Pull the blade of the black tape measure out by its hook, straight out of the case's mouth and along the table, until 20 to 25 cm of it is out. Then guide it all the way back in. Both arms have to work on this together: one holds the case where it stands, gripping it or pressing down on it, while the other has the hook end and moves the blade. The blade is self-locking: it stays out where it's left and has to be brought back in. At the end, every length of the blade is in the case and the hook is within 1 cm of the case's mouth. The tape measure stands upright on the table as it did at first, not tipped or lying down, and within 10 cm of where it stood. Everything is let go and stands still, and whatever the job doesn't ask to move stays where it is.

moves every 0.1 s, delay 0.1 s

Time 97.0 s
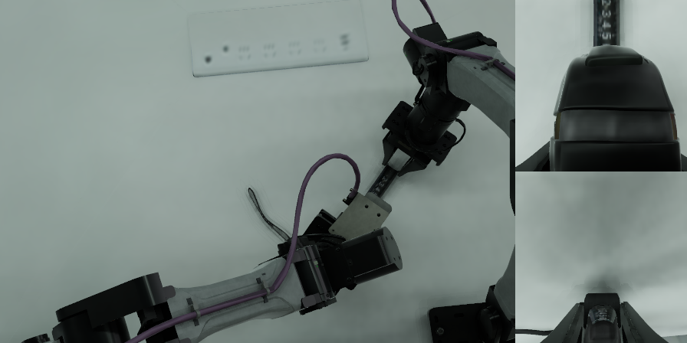C577 R551764305471587460580499440023 L533759281530587539579499439048

R484500477
R487500480
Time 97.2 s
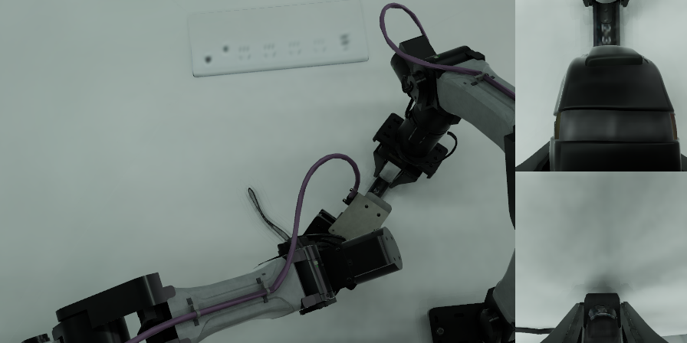C577 R548764301471587460580499440023 L533759281530587539580499440048

R489500482
R489501482
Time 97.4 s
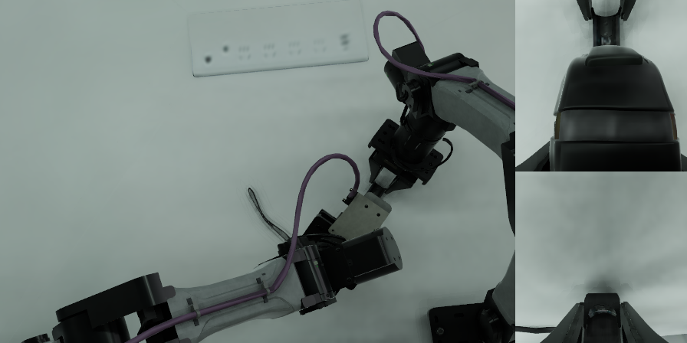C577 R547764300471587460580499440023 L533759281530587539580499440048

R490501483
R492501486
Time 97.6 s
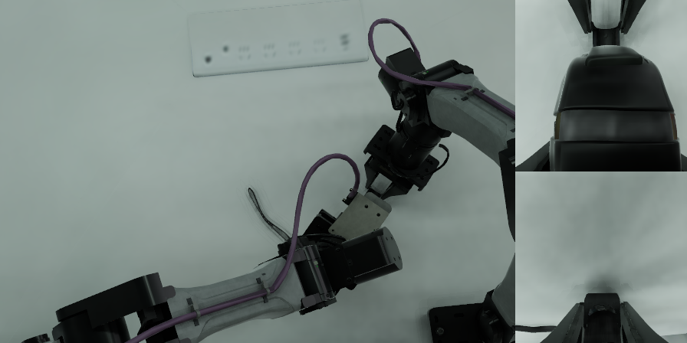C577 R546764298471587460580499440023 L533759281530587539580499440048

R493501487
R493501487
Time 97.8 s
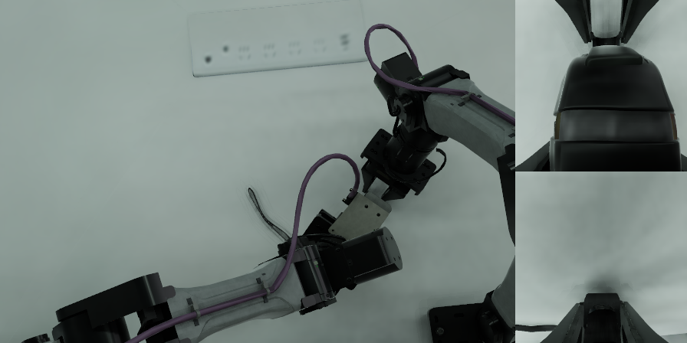C577 R545764296471587460580499440023 L533759281530587539580499440048

R493501487
R493501486
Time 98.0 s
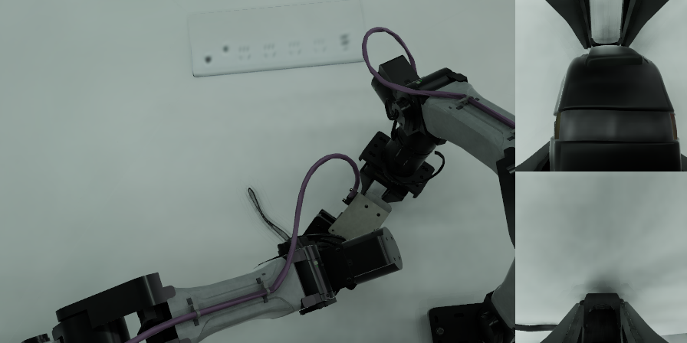C577 R544764295471587460580499440023 L533759281530587539580499440048

R495501489
R495501490
